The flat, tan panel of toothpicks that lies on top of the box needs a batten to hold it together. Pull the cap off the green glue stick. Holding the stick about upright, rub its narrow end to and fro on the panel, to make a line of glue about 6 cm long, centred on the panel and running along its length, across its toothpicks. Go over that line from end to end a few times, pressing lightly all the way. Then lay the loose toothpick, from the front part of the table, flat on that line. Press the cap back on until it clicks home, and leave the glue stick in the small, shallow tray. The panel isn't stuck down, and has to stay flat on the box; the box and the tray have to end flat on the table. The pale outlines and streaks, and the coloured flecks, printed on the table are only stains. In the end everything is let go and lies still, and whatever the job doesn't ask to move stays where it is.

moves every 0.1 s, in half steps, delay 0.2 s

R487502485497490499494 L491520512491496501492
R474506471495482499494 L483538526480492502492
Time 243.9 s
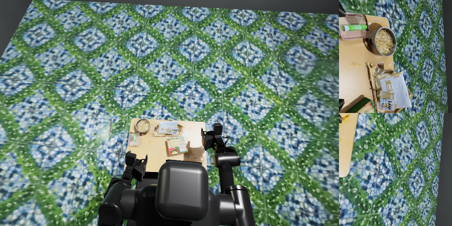C567 R580783347493558581600499509105e591746219 L461785302516558580598502479105e439724182

R455512445490468494485 L467560551467488503478e479580593
R440514428489458493488e576470475 L457576566460484502482e482596633
R435516422487454494481e582464478 L450580577457484506473
R435518420486454492487 L454584577455484503482
R434516421486454492481 L455584579455482503474
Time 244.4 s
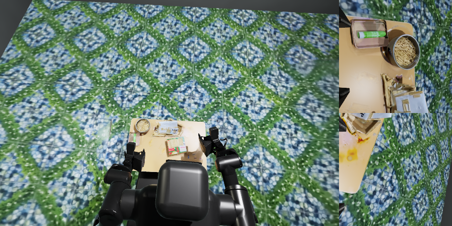C567 R570785336476564573594498533089e600742216 L454800310508578562599499488081e438736199

R434514421487454494487 L452584576455482503482
R436514421489454493481 L466568561464486502481e500510648
R436516421488454491487 L473550545473488502489e491496613
R446510439490462494487 L488528519484496500494
R460506458494472497493 L497510506
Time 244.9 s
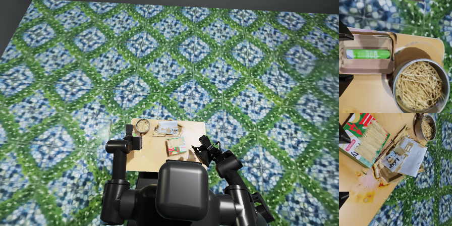C567 R552790314453575547570499571059e615734216 L443821327499596528600500503045e442748238

R482502480498486497500
R493498495
hold
hold
hold
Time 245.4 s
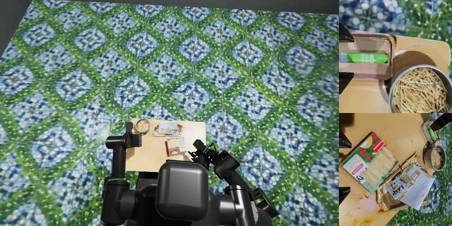C567 R547791309449577539561500579053e619732219 L443822328499597525600501503044e441748244

hold
L500508493502500499490
L501518486502500499490
R497500499493506508500 L501538481500500500487
R495500499488510516500 L502552487498500501492
R491500501478518526500 L500542488498502501495e477494500
R490498499471524533500 L500522493e473492502
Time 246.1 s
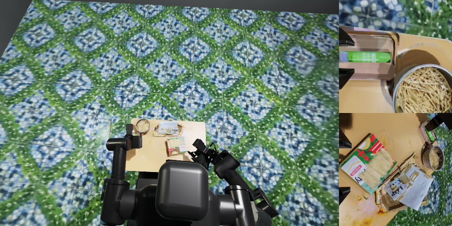C567 R546790309446575538563506577053e617734219 L443829326499596527600500503030e440747242

R490496503470526536500 L494508497498500501471
R491498505470526536500 L501504497498500501471
R490498503470526536500 L501476497500500500482
R490496503471526538500 L501450495500500500482
R489498502471528538495 L526422492503518501482e472492491
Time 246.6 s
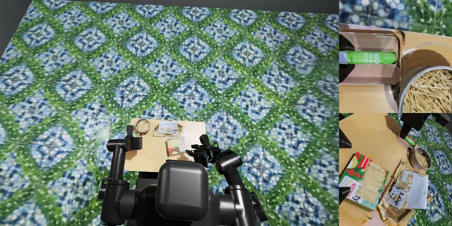C567 R542789308432567531569542559053e607739217 L443831325499597526600500502018e436746242

R490500503470528536495 L551410489503536501490e457486497
R489498502468526537500 L572426481501554502490
R491496505468526537500 L587446482502560499490
R491496508470528536500e461510504 L592454479500564500490
R490496506471528538500e466508501 L592454479501564502490
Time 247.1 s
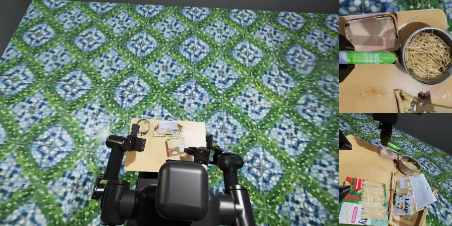C567 R538788308419549531557578525049e591745216 L456812321508597525595500470018e427742244

R494500501470526536500 L593454481503566501490e447452572
R492500502468526537500 L592454479503566501490e457446585
R490496506471526538500 L589456479501564502490
R491496508471528538500e482500492 L594454478500564500490
R489498502468526537495 L590454480503564501490
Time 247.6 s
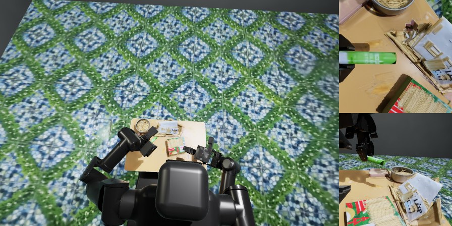C567 R534786308414531539531595492049e580748216 L479801315521597516564499423018e417731261

R492508493465524536495 L587454482504566502490
R490506494474520531500 L588456480503566501490e525426608
R492508493481514523500 L589454481503564501490e536420606
R493506495488506511500e516494484 L567464484502552503490
R495506496495502503500e527494487 L550474490504538502490
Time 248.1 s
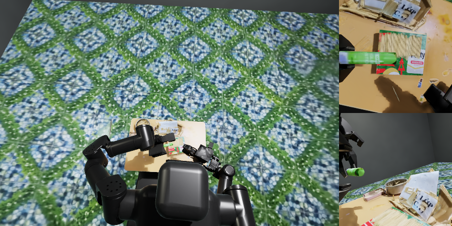C567 R532785309415517550500595468045e577747213 L502789310527596502512499401018e420718283

R498506492 L520488495503520501490
R497502495 L509496499502506499490
hold
hold
hold
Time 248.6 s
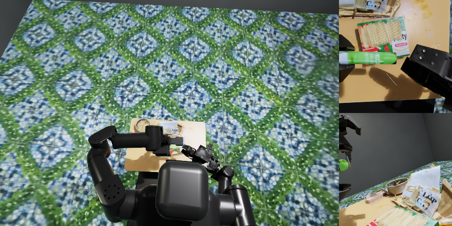C567 R532785309415517550499594466045e579747212 L509786308526597499495500400018e425710293

hold
R482498501500502500495
R463498503500502500495
R441496502500500500490e495498491
R437496504500498500492e503498494
R449498495501496502493 Le501484509
R466500497 Le500480512
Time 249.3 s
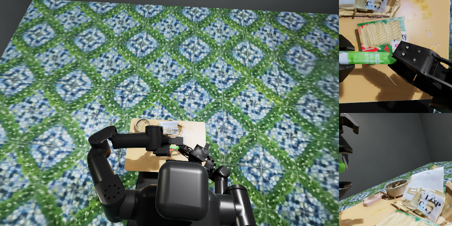C567 R523785310416517552498594466035e578747210 L509786309526596499495500400018e425710293

R484500500500500500466e512498497
R493498500500500500467e517498497
R497500495499498498479
R498500497500498500482
R499500498500498500482
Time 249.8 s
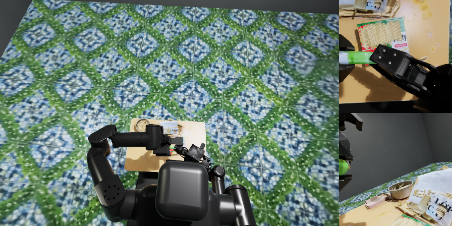C567 R519785310416517552498594466018e579746210 L509786309526597499496500400018e425708294

R497500499500498500482
R503500498 L491500501
R512500497 L487500501
R522500499 L476500502
R533502502e557490499 L466502506
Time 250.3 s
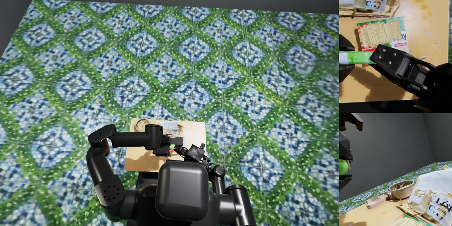C567 R519785309415516550498594466018e581746210 L509786308527596499495500400018e424707293

R540506505e569488500 L457504509
R530506496 L468502500e477478497
R510500497 L487498498e489482502
R507498500 L493500500
R504500502
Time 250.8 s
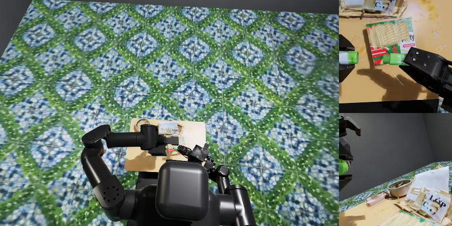C567 R525785309415517550498594466018e589745210 L502786309526596499496501400018e419704292

hold
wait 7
R500504504503498489490 L488522503
R502508508506496478490 L475542505
R503510517512492465490 L453578506
R503514521518490455490e538494515 L442600508
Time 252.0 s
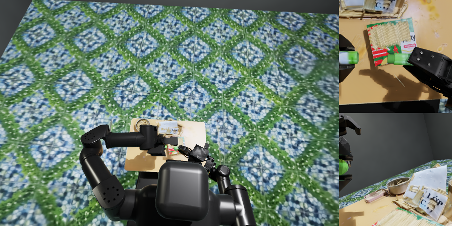C567 R526786310416523550506594467018e591744211 L500790310527596500495501400018e417704291

R500512523518488451490e541492520 L431612505
R496514516517484449490 L431612505
R495512519519486452490 L445616504
R498512524519488452490 L454620504
R497514523518486451490 L476598498e525552483
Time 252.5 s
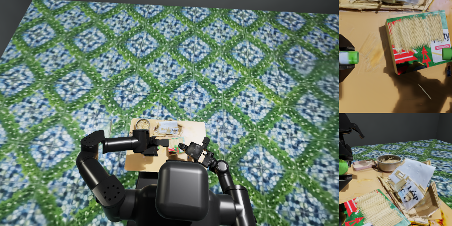C567 R528792315428551547549586483018e596744215 L486815313527596500495501400018e415709285

R497512523519486452490 L486576496e526546485
R497510523519486452490 L499544498
R496512521516488452490 L499522503
R494512522516486452490 L500506504501500502514
R494514522517486453490e500502544 L504502502500502500514
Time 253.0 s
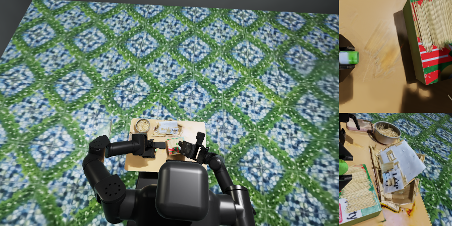C567 R530797320449570549580559499018e597744221 L483832312526596499495500400018e418716283

R494514522519486452490 L503482501500500500512
R496518521518486451490 L498466501
R493528520516486452490 L495448503502488487500
R493536520515486454490 L490438506503476477500
R490538510508490474490 L478448506503468473500
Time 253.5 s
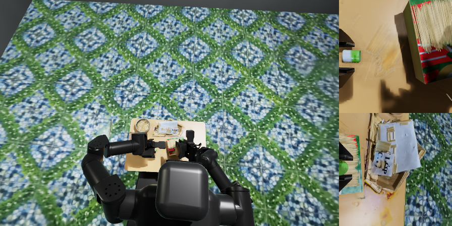C567 R532803327481579558598512516018e596745231 L483826312529596500498501400031e414714281

R489536502502496492490 L487458505504468470500
R495522499 L485472502502474476500
R495508496 L489480502502480483500
R495498499 L498490501499490491500
R496498500
